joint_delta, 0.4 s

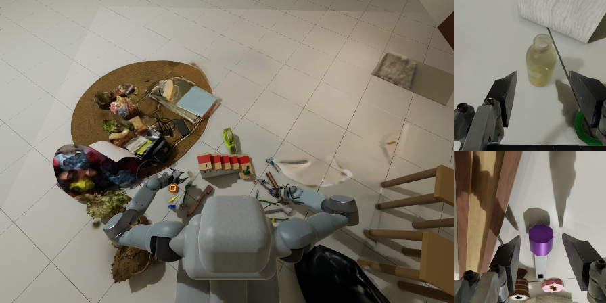R joints -19 29 -79 76 -126 -1 9, 329 -345 17, 27 34 -90, -77 64 1, 43. L joints 53 -34 15 -67 -33 -6 34, 432 324 86, 46 -54 -71, -77 -64 0, 51. Camera 27 25 1453, 41 -1 -91, 0 -100 2

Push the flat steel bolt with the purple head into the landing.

R498506501493503499498501 L500500500500500500500501
